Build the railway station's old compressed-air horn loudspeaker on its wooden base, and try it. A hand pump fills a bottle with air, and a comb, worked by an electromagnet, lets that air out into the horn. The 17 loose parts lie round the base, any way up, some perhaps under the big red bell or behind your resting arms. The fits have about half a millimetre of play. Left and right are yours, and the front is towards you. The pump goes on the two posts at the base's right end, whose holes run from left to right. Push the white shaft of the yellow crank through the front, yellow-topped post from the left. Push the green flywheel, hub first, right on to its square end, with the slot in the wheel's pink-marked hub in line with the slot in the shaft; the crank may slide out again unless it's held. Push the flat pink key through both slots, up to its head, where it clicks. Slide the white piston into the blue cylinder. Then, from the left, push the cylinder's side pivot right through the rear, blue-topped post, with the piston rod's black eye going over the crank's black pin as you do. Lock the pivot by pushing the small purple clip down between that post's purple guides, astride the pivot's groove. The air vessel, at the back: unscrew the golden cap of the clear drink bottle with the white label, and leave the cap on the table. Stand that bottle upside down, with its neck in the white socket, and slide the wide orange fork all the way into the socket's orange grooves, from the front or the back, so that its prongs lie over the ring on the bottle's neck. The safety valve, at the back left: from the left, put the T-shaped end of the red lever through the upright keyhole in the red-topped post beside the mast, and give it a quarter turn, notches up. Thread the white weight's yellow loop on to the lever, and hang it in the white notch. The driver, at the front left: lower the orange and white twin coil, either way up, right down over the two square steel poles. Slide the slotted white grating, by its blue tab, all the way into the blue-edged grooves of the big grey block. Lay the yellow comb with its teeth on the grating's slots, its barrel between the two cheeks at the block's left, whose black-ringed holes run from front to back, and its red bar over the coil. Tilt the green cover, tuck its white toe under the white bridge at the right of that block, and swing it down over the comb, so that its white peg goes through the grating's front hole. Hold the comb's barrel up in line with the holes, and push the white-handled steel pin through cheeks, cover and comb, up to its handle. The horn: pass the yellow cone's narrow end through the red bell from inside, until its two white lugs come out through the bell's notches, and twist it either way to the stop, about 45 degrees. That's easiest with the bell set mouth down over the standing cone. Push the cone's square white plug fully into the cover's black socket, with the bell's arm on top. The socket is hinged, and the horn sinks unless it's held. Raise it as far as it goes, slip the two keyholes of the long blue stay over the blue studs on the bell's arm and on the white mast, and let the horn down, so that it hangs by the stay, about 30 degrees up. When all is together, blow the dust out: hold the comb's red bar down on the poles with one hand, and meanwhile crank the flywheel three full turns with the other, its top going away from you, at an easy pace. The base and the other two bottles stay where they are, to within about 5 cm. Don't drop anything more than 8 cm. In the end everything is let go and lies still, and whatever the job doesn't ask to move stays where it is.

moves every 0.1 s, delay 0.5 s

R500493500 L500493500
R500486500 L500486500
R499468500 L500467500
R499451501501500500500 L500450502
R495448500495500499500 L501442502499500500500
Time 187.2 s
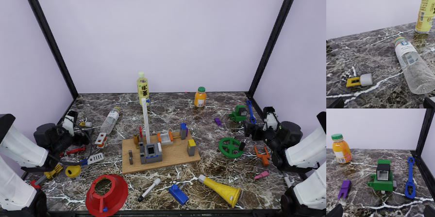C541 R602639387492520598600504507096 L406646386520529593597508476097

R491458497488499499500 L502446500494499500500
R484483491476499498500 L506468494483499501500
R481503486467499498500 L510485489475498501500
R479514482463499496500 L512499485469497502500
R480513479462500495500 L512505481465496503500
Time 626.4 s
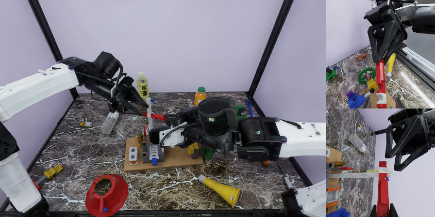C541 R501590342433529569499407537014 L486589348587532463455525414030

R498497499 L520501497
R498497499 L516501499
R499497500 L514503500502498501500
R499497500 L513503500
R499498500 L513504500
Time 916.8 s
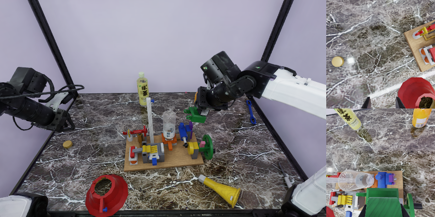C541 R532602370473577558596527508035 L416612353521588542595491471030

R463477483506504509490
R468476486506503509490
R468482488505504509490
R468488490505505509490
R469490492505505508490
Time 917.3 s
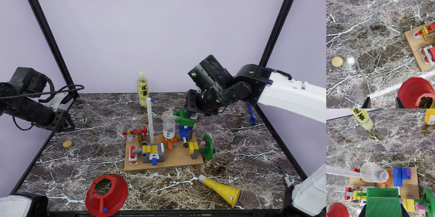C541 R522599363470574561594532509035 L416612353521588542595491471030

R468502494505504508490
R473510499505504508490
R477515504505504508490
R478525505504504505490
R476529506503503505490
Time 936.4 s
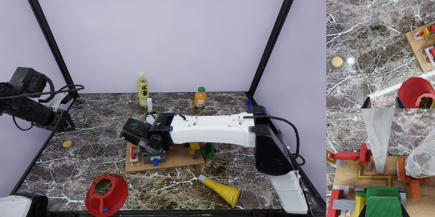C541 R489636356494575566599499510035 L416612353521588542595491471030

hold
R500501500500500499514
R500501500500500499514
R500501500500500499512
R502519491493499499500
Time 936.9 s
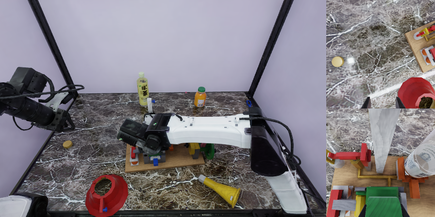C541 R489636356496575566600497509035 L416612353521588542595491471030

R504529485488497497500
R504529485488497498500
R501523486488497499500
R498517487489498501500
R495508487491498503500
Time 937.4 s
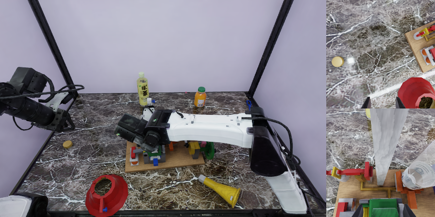C541 R488628360496567575600498507047 L416612353521588542595491471030

R497503486492498503500
R498492481494499502500
R500483476495499502500
R499476473496499502500
R498472473497499503500
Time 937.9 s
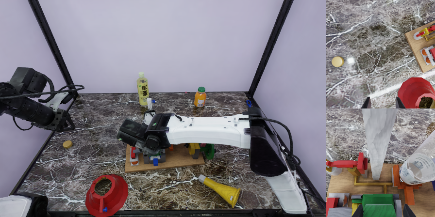C541 R490634358498570571599494508047 L416612353521588542595491471030

R500476481497500503500
R502482489498500503500
R503487495498500502500
R501490496498500502500
R501491497498500502500
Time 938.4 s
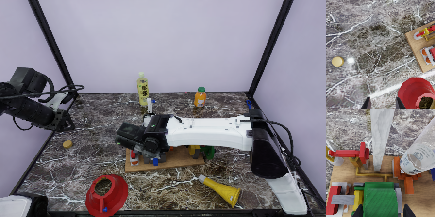C541 R489632352498573569599493510047 L416612353521588542595491471030

R500490497498500503500
R499491497498500503500
R498492498499500503500
R498495498
hold
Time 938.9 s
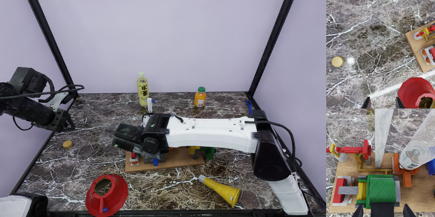C541 R490630350499573568599493509047 L416612353521588542595491471030

R499503499
R499503499
R499503500
R499503500
R499502500
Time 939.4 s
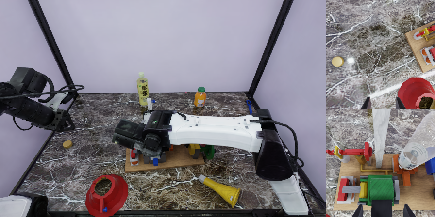C541 R490627349497573568600496509047 L416612353521588542595491471030

R499502500
R500502500
R499502500
R500502500
R506498499499500500489
R512494497498500500489
R527484494496501500492
R542473491495501500500
R555464490493502500500
R561460488493503500500
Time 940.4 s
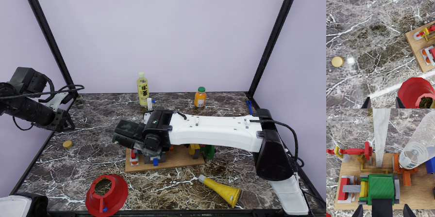C541 R490627349497574567600496509046 L416612353521588542595491471030

R561472491492504499500
R560487492492504497500
R555500492492503496500
R552507492492503496500
R550507492493503497500
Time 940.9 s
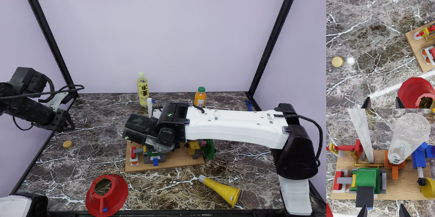C541 R499618345495576564599498510037 L416612353521588542595491471030

R550507492494503498500
R551506492494503498500
R551506491494503498500
R550507492493502498500
R550508491493502498500
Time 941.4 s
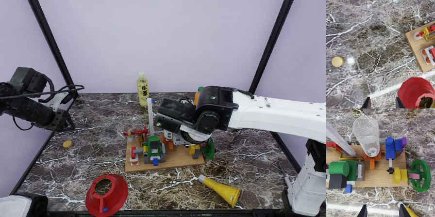C541 R519610342496581559600499507037 L416612353521588542595491471030

R550509490493501497500
R549510490493501496500
R549510490493501496500
R550511490492501495500
R550511489492500495500
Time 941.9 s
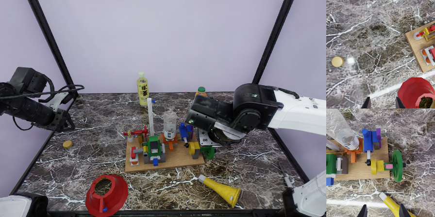C541 R537609338497584555600502503037 L416612353521588542595491471030

R550511488492499495500
R549511487492499495500
R548512487492499495500
R547512487491498495500
R547513486490498495500
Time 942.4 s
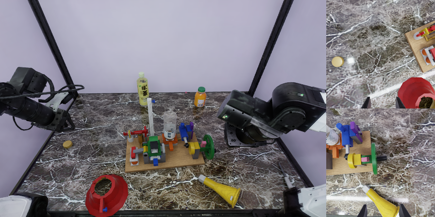C541 R555609335497586550600504499037 L416612353521588542595491471030

R545512486490497495500
R543514485490496495500
R542516485489494495500
R538517486489493496500
R533524487489492497500
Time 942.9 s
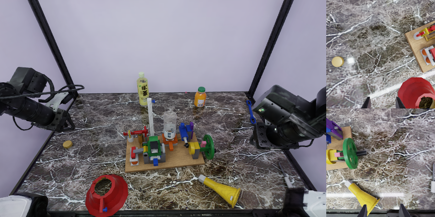C541 R574608332498588547600505494037 L416612353521588542595491471030

R527532489488489498500
R520533492489487500500
R516536496490487501500
R513538500492486502500
R513542502494487502500
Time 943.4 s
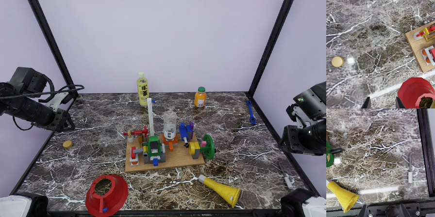C541 R594609327504591542599503485037 L416612353521588542595491471030

R516543504495489503500
R518542505497490502500
R519542506497491502500
R520543507497492502500
R519541507497493502500
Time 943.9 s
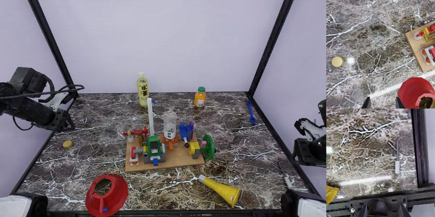C541 R605622322505596527599499485037 L416612353521588542595491471030

R517538507498494502500
R513529508500494501500
R510525508501495501500
R507523508501496502500
R505523506500497502500
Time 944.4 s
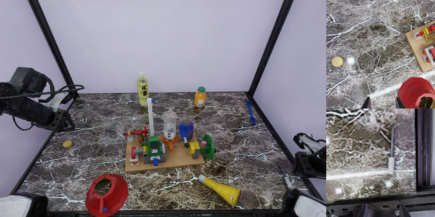C541 R613637320504598519599499488037 L416612353521588542595491471030

R503521505500498503500
R502519504
R502517504
R500517503
R499517503
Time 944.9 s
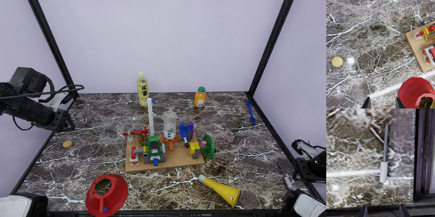C541 R618646321504599516600498491037 L416612353521588542595491471030

R498516503500499503500
R498513502500500503500
R498511502500500503500
R497509501500500503500
R496509500500499503500
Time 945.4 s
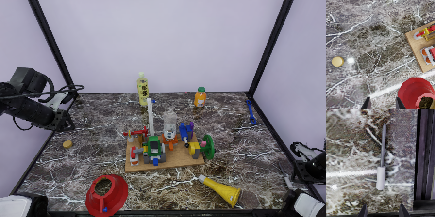C541 R619650322504599516600497492037 L416612353521588542595491471030

R496509500500499504500
R496510500499499504500
R496508500500500503500
R497505501
R498501501
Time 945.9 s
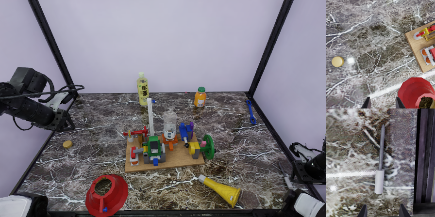C541 R620651322504599516600497492037 L416612353521588542595491471030

hold
R500498501
hold
hold
hold
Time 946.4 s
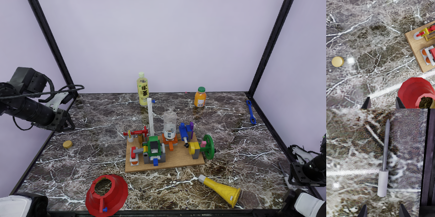C541 R618654322501599514600500493037 L416612353521588542595491471030

hold
R501502501497501501500
R501504502495501501500
R501509504490503501500
R503512506487504500500
R505513507487505498500
R509511507491505496500
R511508508494505495500
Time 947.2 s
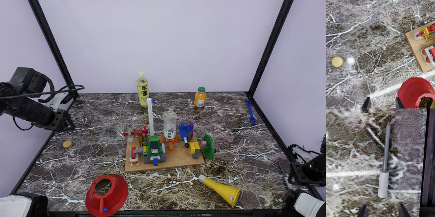C541 R618654322501599516600501492037 L416612353521588542595491471030

R511504507497504494500
R508504505498502495500
R507504504499501495500
R506506502499501496500
R504507500498500497500
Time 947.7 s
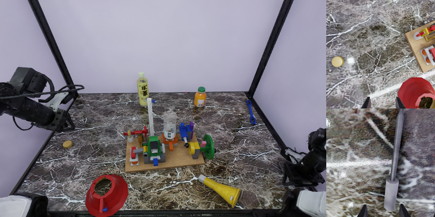C541 R616660323495600501599505490037 L416612353521588542595491471030

R503508498497500498500
R502508497497500498500
R502506497497500498500
R502504496497500498500
R502503496497500498500
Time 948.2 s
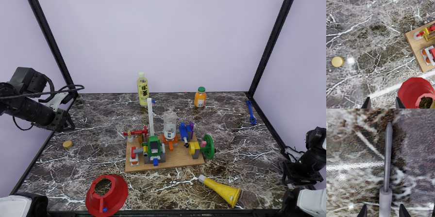C541 R618662325498600501599503487037 L416612353521588542595491471030

R501503496497500498500
R501503496497500498500
R501502496497500498500
R501501497
R501500498
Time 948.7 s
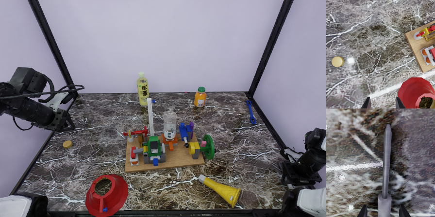C541 R618663325498600501599502487037 L416612353521588542595491471030

hold
hold
hold
R499500500500500501470
R499500500500500501470
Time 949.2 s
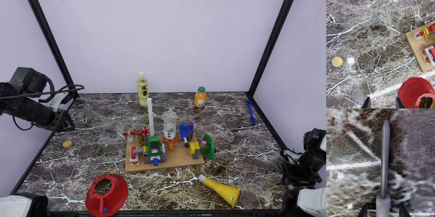C541 R619664324500600499599500487037 L416612353521588542595491471030

R499500500500500501481
R498500500500500501493
R498500500500500501493
R499500500500500501493
hold
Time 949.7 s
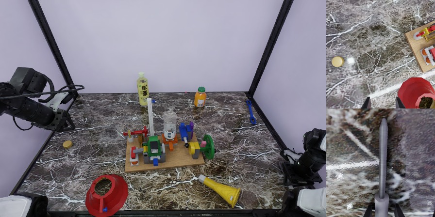C541 R619664324501600499599499487020 L416612353521588542595491471030

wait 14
R498496501
R498492501
R497480503
R497469506
R493465519501499497490
R487466528502499496490
R485475526501500497490
R484482527500502497490
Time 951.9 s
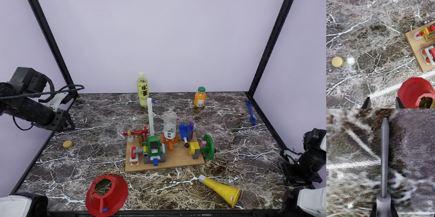C541 R618663324499600498599501487014 L416612353521588542595491471030

R484486530500503497490
R482486536501502496490
R489487530503503496490
R489488532504503496490
R487488533504503496490
